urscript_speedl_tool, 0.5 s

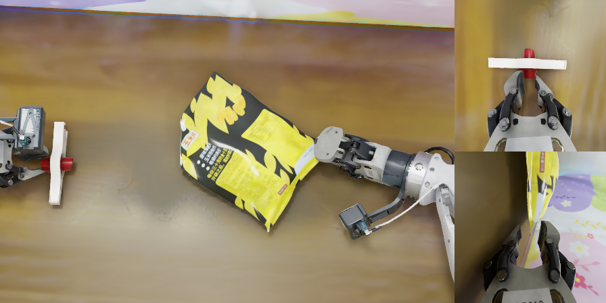R 154 1024 324, -88 30 37, -27 -96 12, 34. L -308 1035 298, 61 79 3, 6 -1 -100, 20. Camera 1055, 0 96 30, 100 0 0

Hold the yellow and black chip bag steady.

speedl(in_tool([0.000, 0.000, 0.000, 0.00, 0.00, 0.00]), a=5) # right
rq_move(198) # right
speedl(in_tool([0.000, 0.000, 0.001, 0.00, 0.00, 0.00]), a=5) # left
rq_move(255) # left
